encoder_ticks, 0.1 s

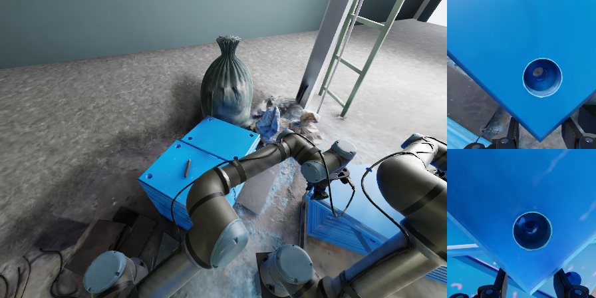R joints -149 -125 -69 -76 89 -153, 257 -993 471, -1 2 -100, 100 7 -1, 49. L joints -152 -145 -34 -92 91 24, 286 -495 473, -1 -1 -100, -100 -8 1, 45. Camera -126 -62 1236, 68 -3 -73, -4 -100 1
356,622,1259,1187,3057,306,49,323,399,1658,1007,3080,2319,45

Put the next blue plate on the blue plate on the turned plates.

356,621,1258,1186,3060,306,20,322,404,1651,1021,3077,2320,14
